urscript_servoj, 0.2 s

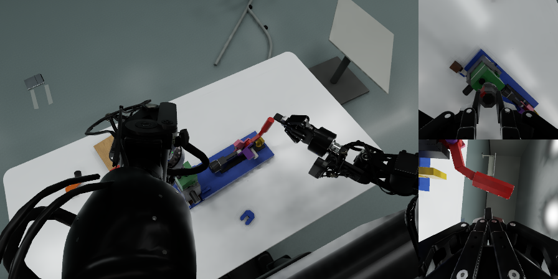R joints 1 -32 51 92 129 7 -20, 421 -207 140, 91 41 -9, 5 9 99, 0. L joints -135 7 67 -86 -69 -18 37, 387 130 211, 13 -13 -98, 75 -64 18, 25. Camera 136 167 847, 40 -20 -89, -45 -89 0
servoj([0.0104, -0.5630, 0.8837, 1.6110, 2.2495, 0.1187, -0.3560]) # right
rq_move(255) # right
servoj([-2.3569, 0.1176, 1.1737, -1.5070, -1.2023, -0.3173, 0.6412]) # left
rq_move(183) # left

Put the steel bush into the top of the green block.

servoj([-2.3525, 0.0978, 1.1609, -1.5022, -1.2408, -0.2862, 0.6504]) # left
rq_move(255) # left
